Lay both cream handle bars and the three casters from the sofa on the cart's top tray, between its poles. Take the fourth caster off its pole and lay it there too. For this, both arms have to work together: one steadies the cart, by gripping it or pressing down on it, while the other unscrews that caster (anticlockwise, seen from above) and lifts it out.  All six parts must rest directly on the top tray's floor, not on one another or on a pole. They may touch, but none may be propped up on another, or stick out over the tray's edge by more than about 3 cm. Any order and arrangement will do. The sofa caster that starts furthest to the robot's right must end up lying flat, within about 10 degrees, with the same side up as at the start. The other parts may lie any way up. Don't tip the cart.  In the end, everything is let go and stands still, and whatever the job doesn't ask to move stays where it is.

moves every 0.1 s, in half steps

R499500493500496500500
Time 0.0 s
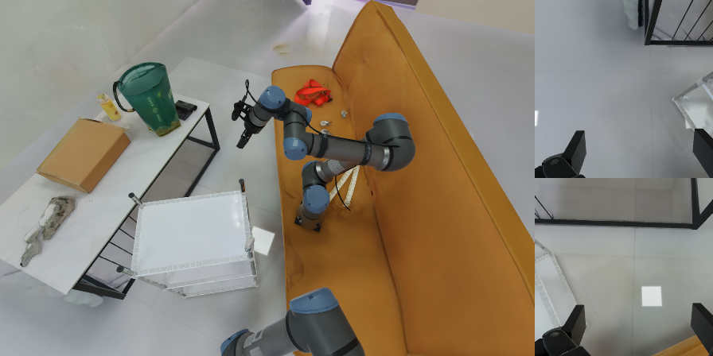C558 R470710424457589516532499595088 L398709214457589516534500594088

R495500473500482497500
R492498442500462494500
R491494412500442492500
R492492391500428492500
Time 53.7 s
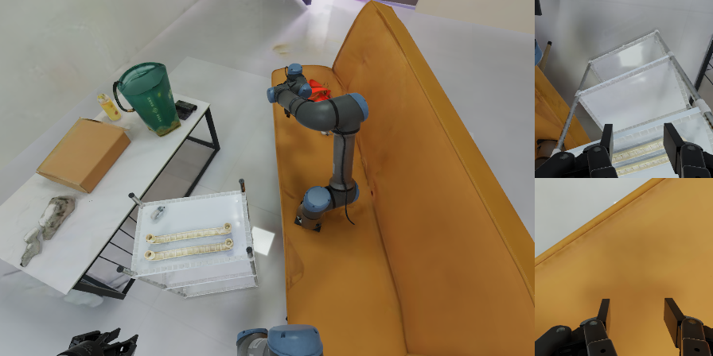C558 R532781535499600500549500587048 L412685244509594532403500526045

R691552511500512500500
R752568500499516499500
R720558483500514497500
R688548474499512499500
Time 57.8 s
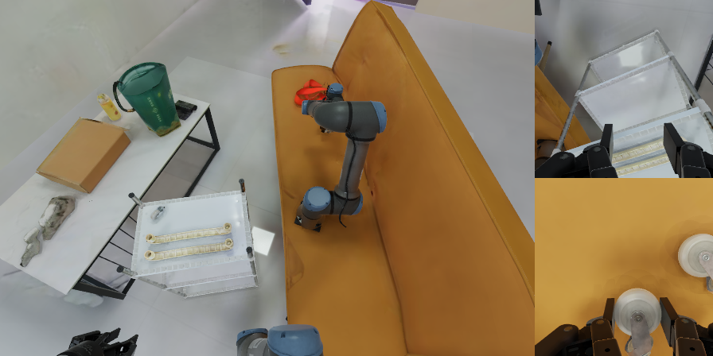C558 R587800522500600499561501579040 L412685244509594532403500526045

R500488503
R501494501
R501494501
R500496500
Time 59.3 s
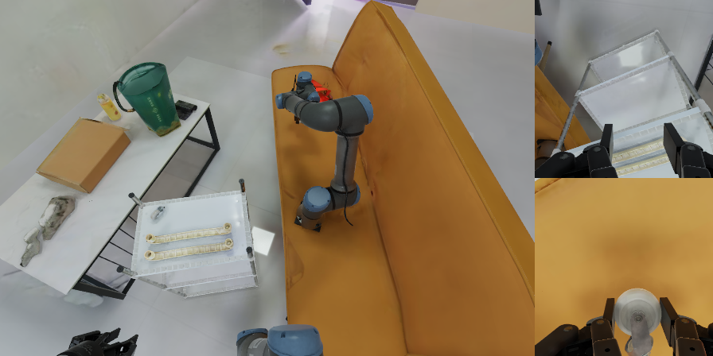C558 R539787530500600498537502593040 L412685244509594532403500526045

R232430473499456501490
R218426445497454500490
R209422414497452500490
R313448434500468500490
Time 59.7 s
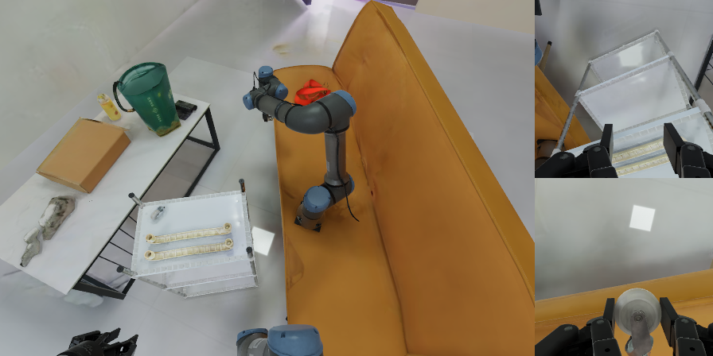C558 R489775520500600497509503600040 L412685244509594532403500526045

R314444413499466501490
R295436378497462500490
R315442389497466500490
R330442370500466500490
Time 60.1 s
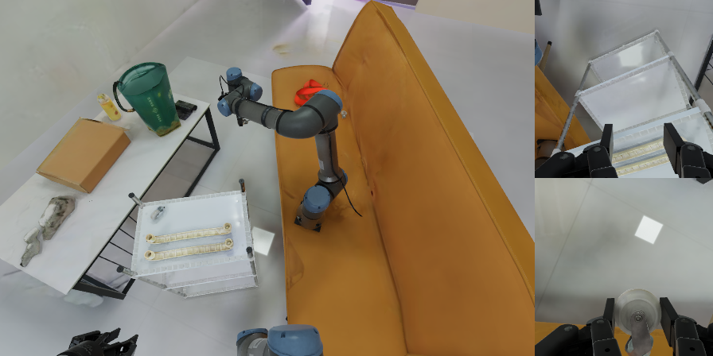C558 R457765501501600496488504599040 L412685244509594532403500526045

R321432334500460500490
R340438349500464500490
R361438336499466499490
R363432302499462499490
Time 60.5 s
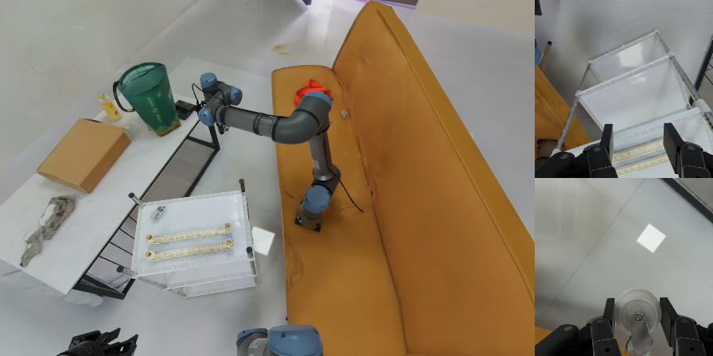C558 R429754472503600496466505594040 L412685244509594532403500526045

R376438320499466499490
R403442316499466499490
R413434289499462499490
R421444309497466500490
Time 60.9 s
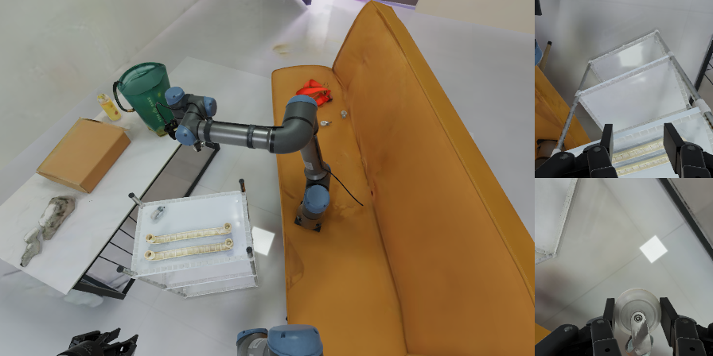C558 R409743434505600496444506583040 L412685244509594532403500526045

R447444314497470500490
R460440295499466499490
R460418220499454499490
R484424241499456499490
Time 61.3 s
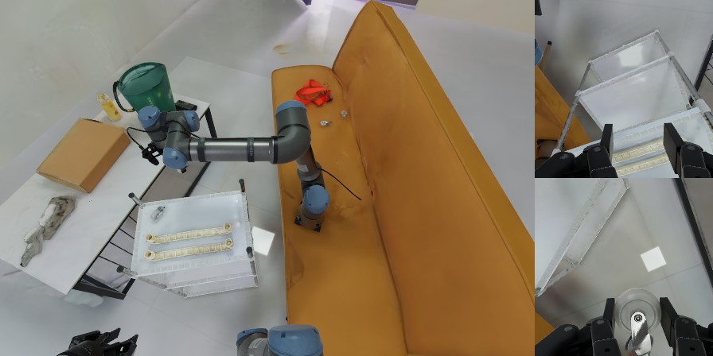C558 R402731395507600496427508568040 L412685244509594532403500526045

R507430264499462499490
R522438289501464499490
R532444319501470499490
R534454348500472500490
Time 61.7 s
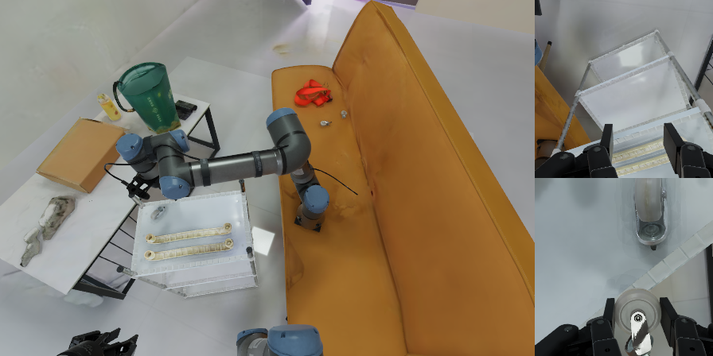C558 R405721358509600498414508550040 L412685244509594532403500526045

R533462381499480499490
R529472413499484499490
R519480449500492500490
R508494477
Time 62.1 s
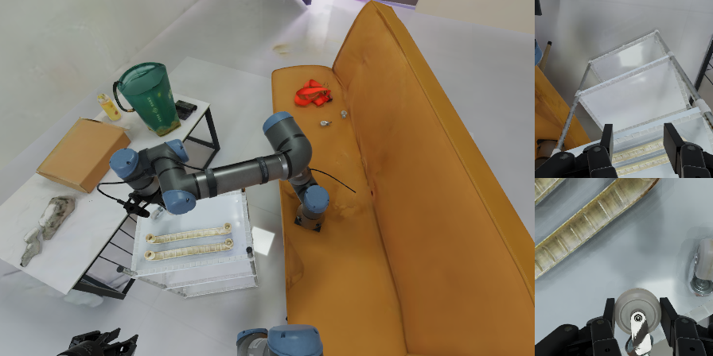C558 R410716343509600498410509542040 L412685244509594532403500526045

R503496494
hold
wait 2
R500510500
R500522500
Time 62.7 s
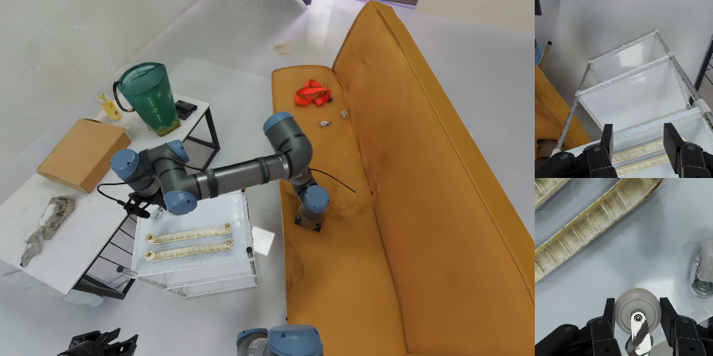C558 R410717343509600498410509542040 L412685244509594532403500526045

R500530500
R500528500
R500528500
R500530500
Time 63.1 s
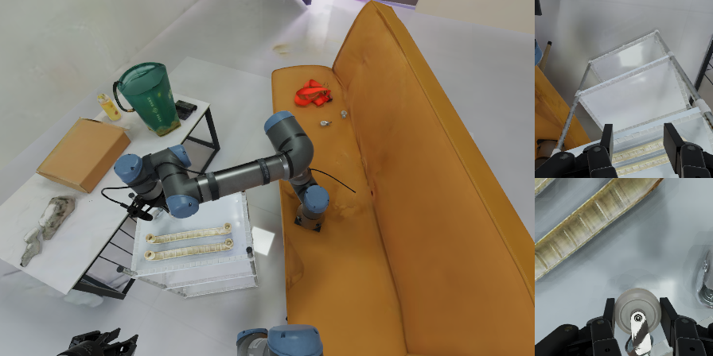C558 R410722343509600498410509542040 L412685244509594532403500526045

R500530500
R500530500
R500518500
R500512500
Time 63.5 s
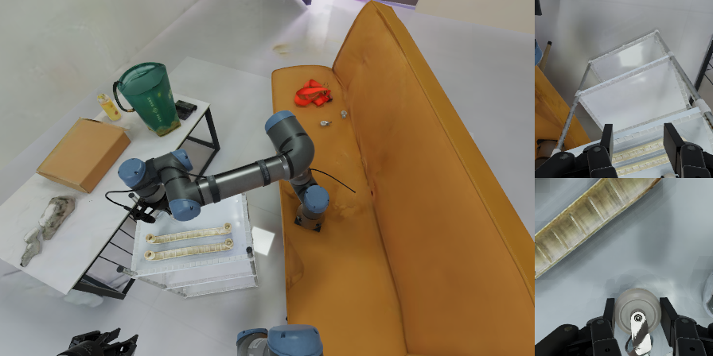C558 R410727343509600498410509542040 L412685244509594532403500526045

R500508500
R500508500500500500522
R500504500500500500522
R500500500500500500522
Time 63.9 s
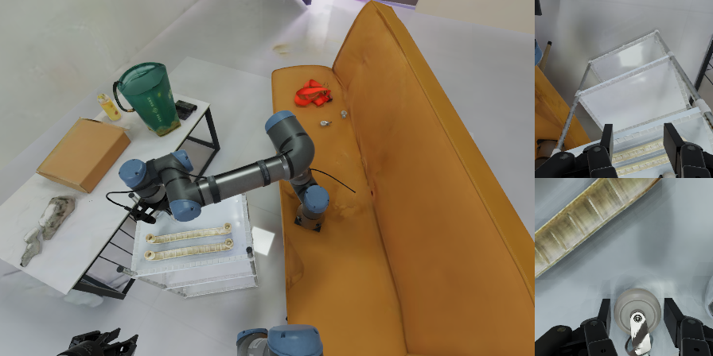C558 R410728343509600498410509542054 L412685244509594532403500526045

R500500500500500500514
R500490500
R500478500
R500470500
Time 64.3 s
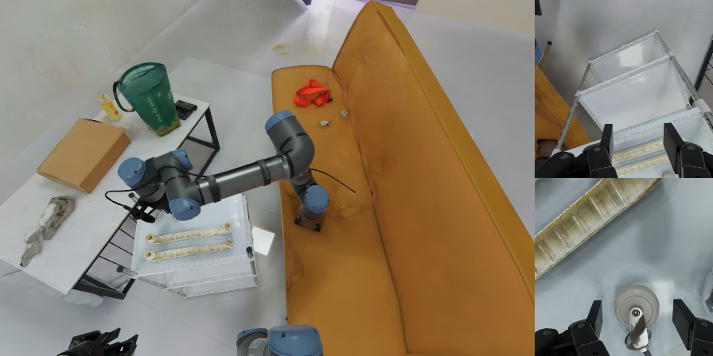C558 R410725343509600498410509542062 L412685244509594532403500526045

R500472500
R500474500
R497472500
R497472500
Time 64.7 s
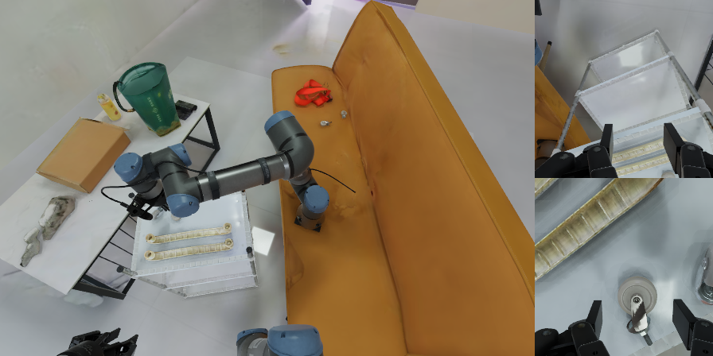C558 R410720343509600498410509542062 L412685244509594532403500526045

R497474500
R500486500
R500496500
hold
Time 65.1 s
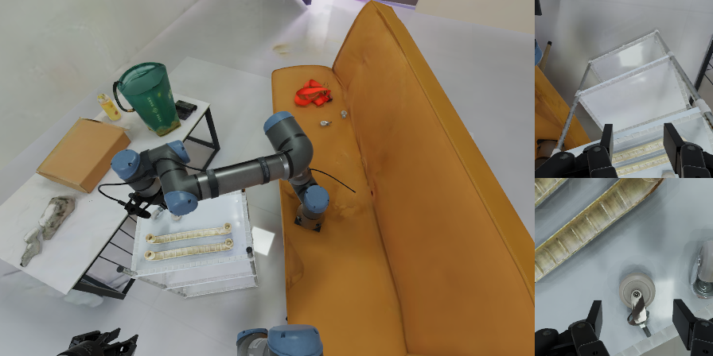C558 R410717343509600498410509542062 L412685244509594532403500526045

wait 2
R496504507
R486508528500502500500
R475518563500508500500
R466528598500512500500
R461538635501516501500
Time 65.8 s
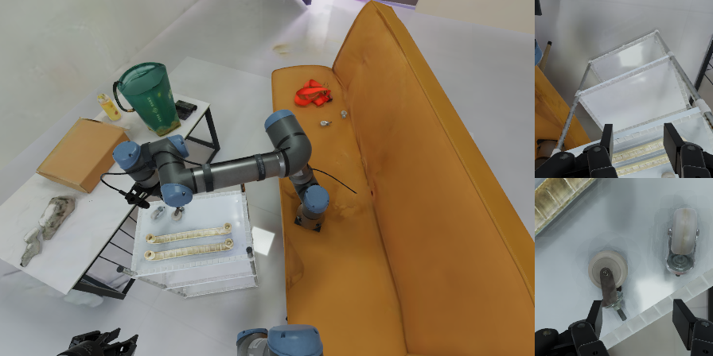C558 R406720355508600498412508547062 L412685244509594532403500526045

R459546667501518501500
R463556701503524503500
R474562729501526501500
R493568759503528503500
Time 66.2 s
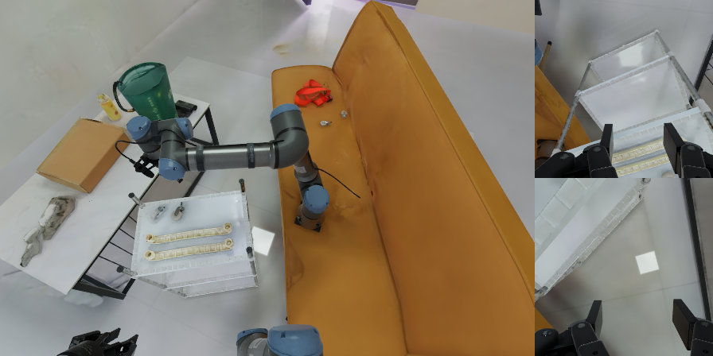C558 R400730392506600498420506559062 L412685244509594532403500526045

R517572780501530501500
R546578799504532501500
R538552693503522500500
R560556702503522500500
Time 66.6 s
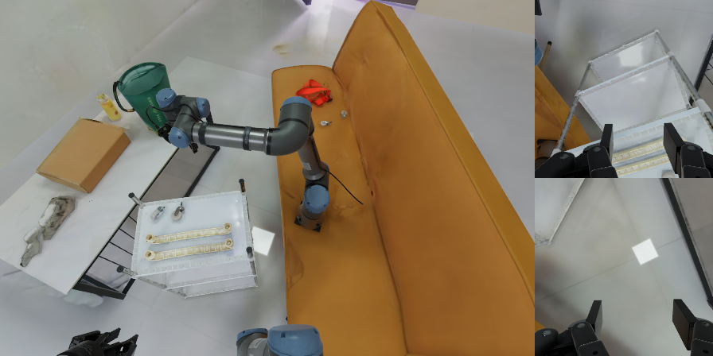C558 R406742437505600499431504572062 L412685244509594532403500526045

R592564727503526500500
R586556704503524500500
R608556695503524500500
R645564715503526500500
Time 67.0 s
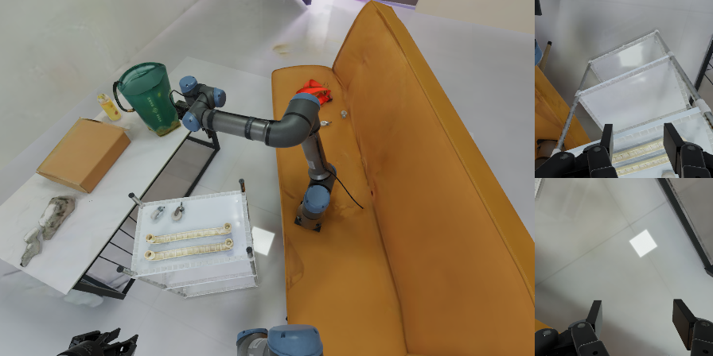C558 R423752474505600500443503582062 L412685244509594532403500526045

R634558692501524499500
R652558674501524499500
R689566679503528500500
R674558659503524500500
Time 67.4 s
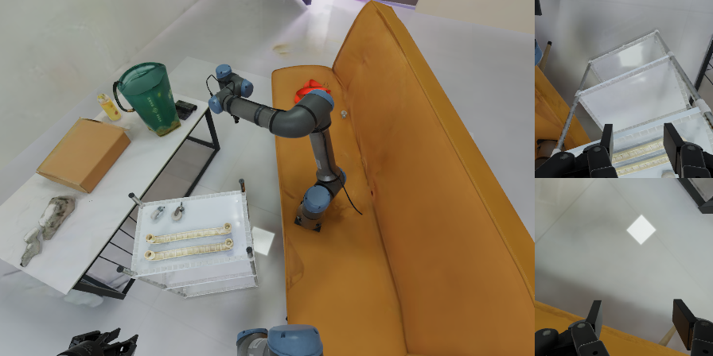C558 R455763510505600500458502591062 L412685244509594532403500526045

R684556635501524499500
R718562632503526497500
R696556617503524497500
R698552590501522499500
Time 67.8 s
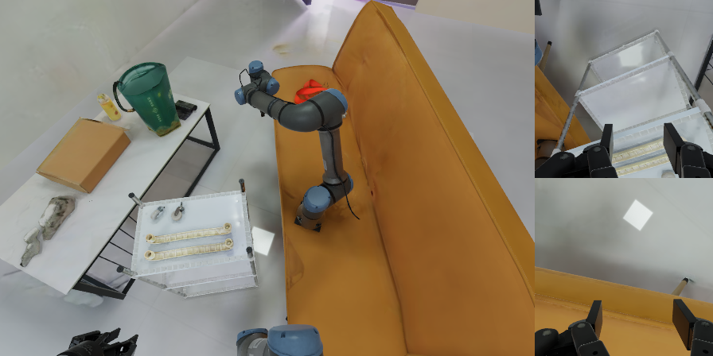C558 R488773531506600501471501596062 L412685244509594532403500526045

R724556580500524497500
R702550568500522497500
R691546547500520497500
R705548533501520499500
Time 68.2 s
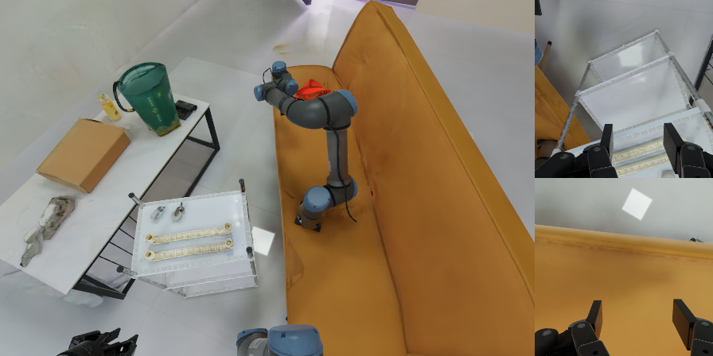C558 R525781542508600501484501599062 L412685244509594532403500526045

R778564531501528499500
R749558509501524496500
R719550493500522497500
R685542485500518497500
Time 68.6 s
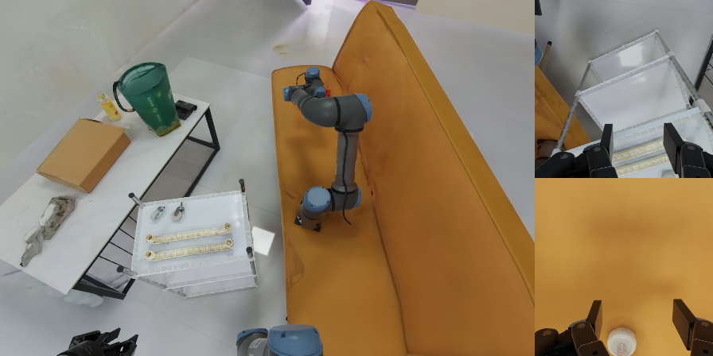C558 R569791544510600500500500600062 L412685244509594532403500526045

R648534480499516499500
R607526482499512499500
R565516485499508499500
R527508493
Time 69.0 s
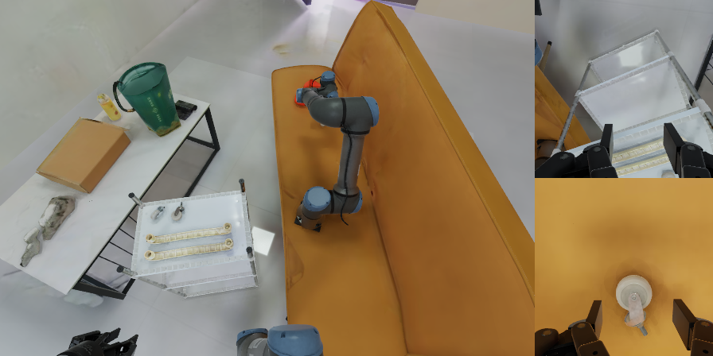C558 R587795541510599499507500600062 L412685244509594532403500526045

R507504499
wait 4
R503506500
R503514500
R503520500
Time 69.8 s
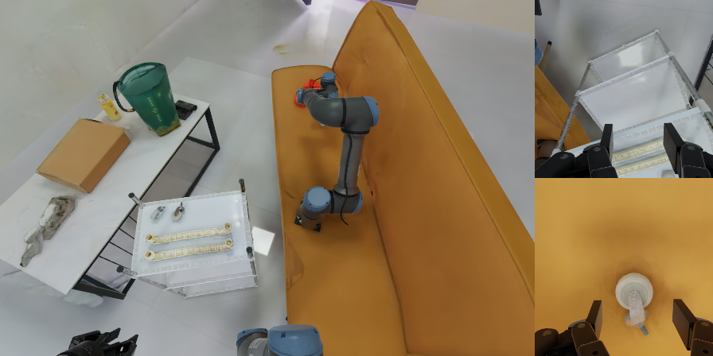C558 R588797541511599499507500600062 L412685244509594532403500526045

R501522499
R501522499
R501522499
R501526499
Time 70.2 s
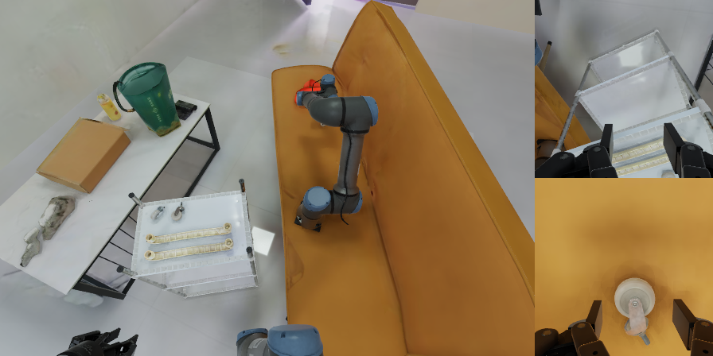C558 R588801541511599499507500600062 L412685244509594532403500526045

R501528499
R500520497
R501518499
R501518499
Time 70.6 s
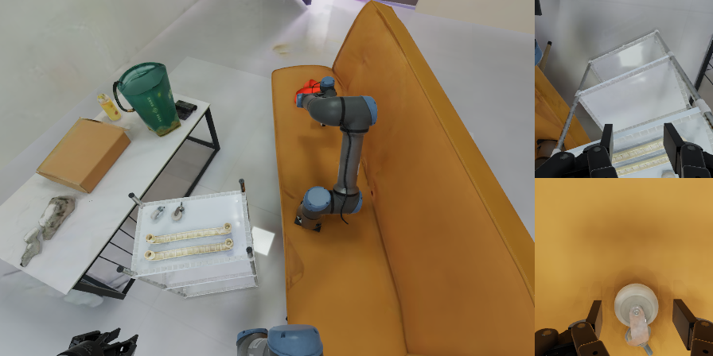C558 R588804541511599499507500600062 L412685244509594532403500526045

R501522499
R500512497500500500460
R500504497500500500460
R501500499500500500460
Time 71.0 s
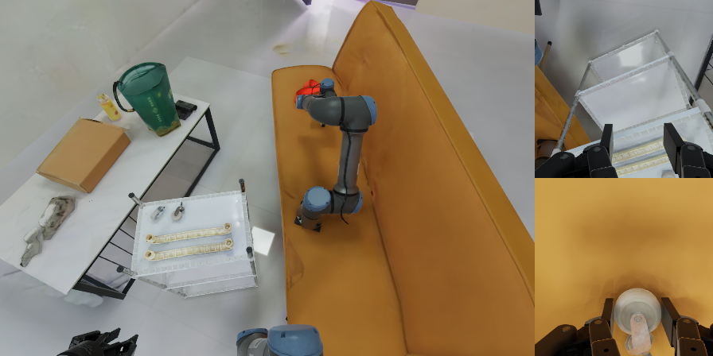C558 R588806541511599499507500600041 L412685244509594532403500526045

R500498500500500500460
R500498500500500500460
R499496499500500500460
R497488500500500500460
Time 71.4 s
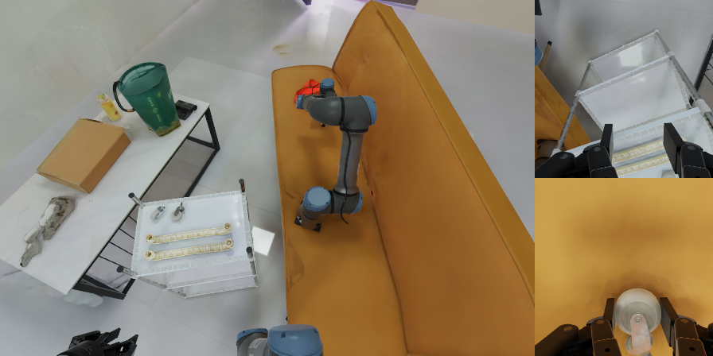C558 R588806541511599499507501600040 L412685244509594532403500526045

R497478500
R496470501
R496468501
R496468501
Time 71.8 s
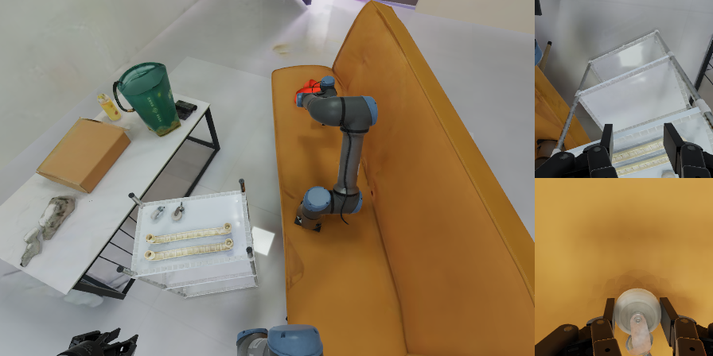C558 R588802541511599498507501600040 L412685244509594532403500526045

R496466501
R496476501
R496488501
R497496500
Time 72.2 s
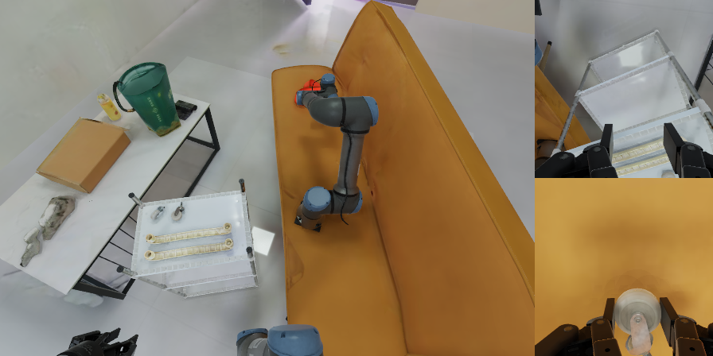C558 R588799541511599499507501600040 L412685244509594532403500526045

hold
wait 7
R493498501
R469492506500496500490
R431484511500492500490
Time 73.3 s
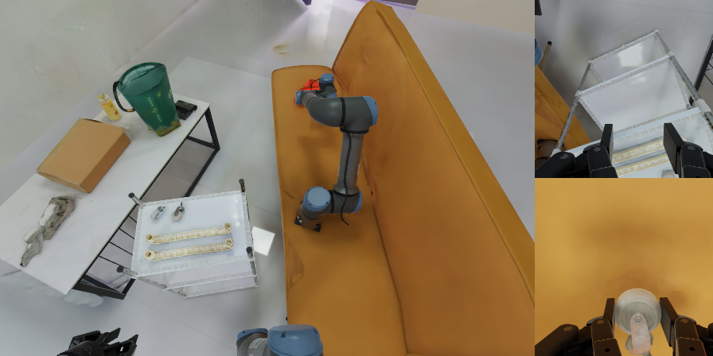C558 R584798541511599499506501600040 L412685244509594532403500526045

R388472517501488501490
R352464514500486503490
R318454509499482501490
R288448497499478501490
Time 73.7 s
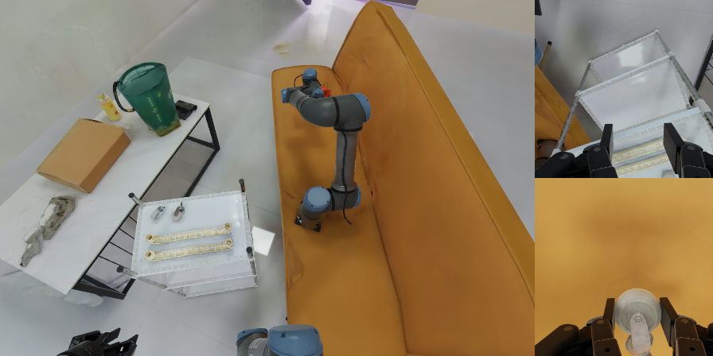C558 R556791543510600499496501600040 L412685244509594532403500526045

R261440481500476500490
R239434458499474501490
R223428431499472501490
R216422401499468501490
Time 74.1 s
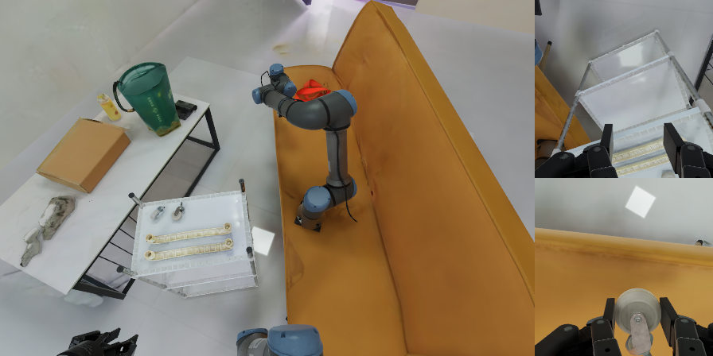C558 R509779534509600500479502598040 L412685244509594532403500526045

R318450429500480500490
R318446409497478500490
R299438374497476500490
R319444385497478500490
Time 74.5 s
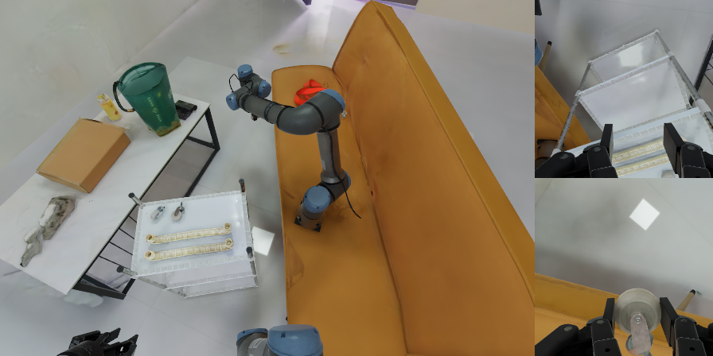C558 R472769515509600500464503593040 L412685244509594532403500526045

R332442366500478500490
R324436331499474499490
R343442346500476500490
R367442333499478499490
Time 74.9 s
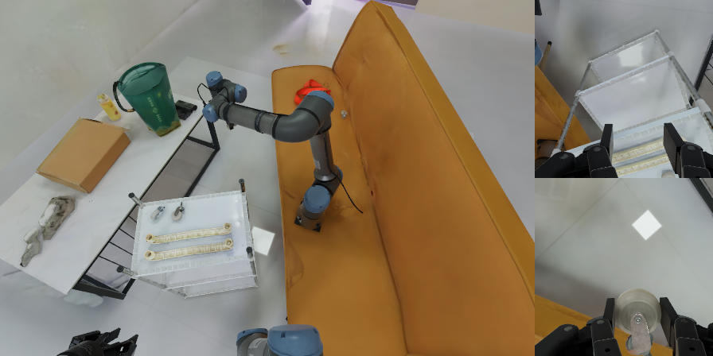C558 R444759488510599501452504587040 L412685244509594532403500526045

R369434299499474499490
R383442319499476499490
R407442317499478499490
R418436289499476499490
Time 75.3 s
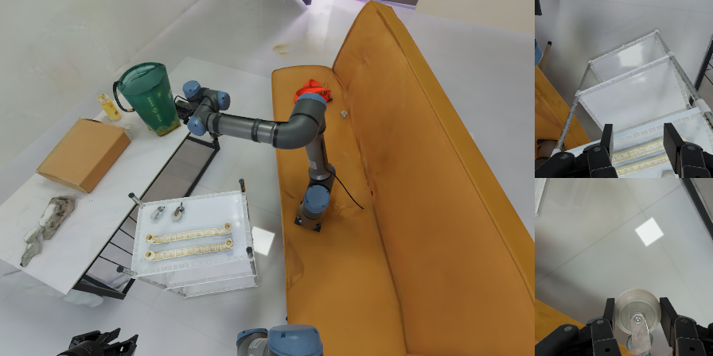C558 R425748455511599501440506579040 L412685244509594532403500526045

R427442308499478499490
R453446314500478500490
R465442295500476497490
R469420220500466497490
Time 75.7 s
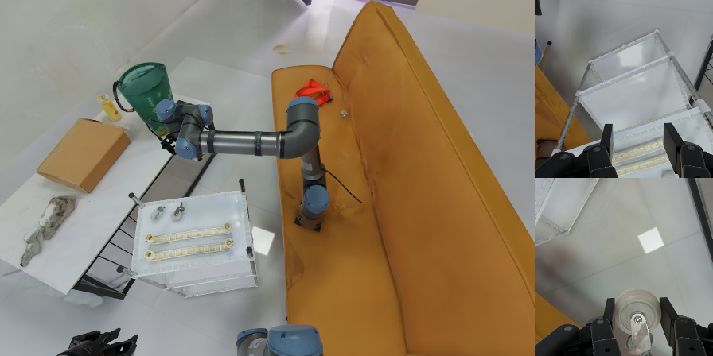C558 R415737415512599503427507569040 L412685244509594532403500526045

R496424241500470497490
R520430262501472499490
R534436287501474499490
R546442313501476499490
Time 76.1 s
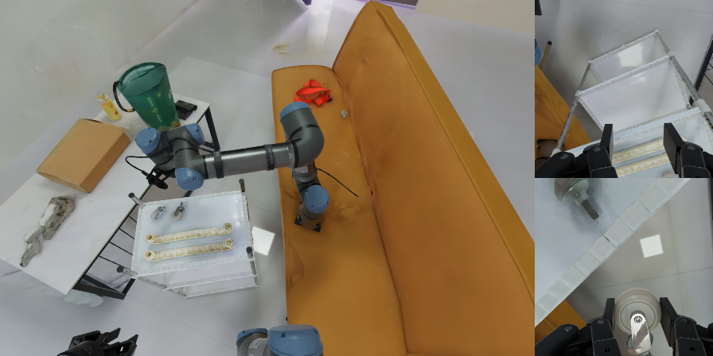C558 R418724373513599506417507555040 L412685244509594532403500526045

R549450341500480497490
R548458368500482497490
R543466399500486500490
R535476427500490500490
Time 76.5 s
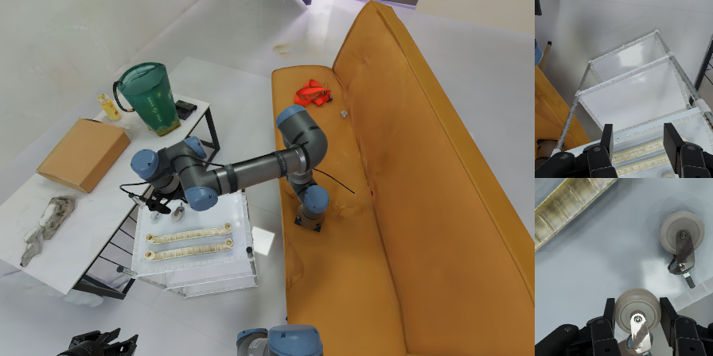C558 R427717350513599508411508545040 L412685244509594532403500526045

R522486457
R507494482
R500498494
hold
